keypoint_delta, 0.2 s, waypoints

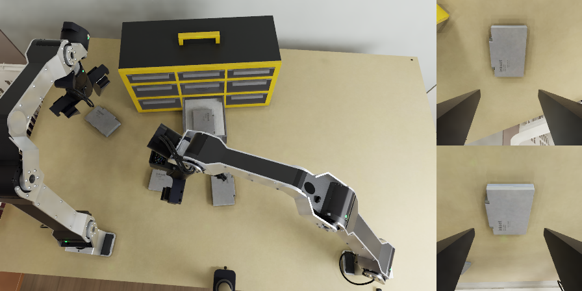R -123 738 229, -40 91 5, -14 0 -99, 85. L -350 677 420, -20 97 17, -63 0 -78, 67. Camera 794, 0 92 40, 100 0 0

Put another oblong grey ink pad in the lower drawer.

R490514500503499506499500497 L500500500497500497503500504
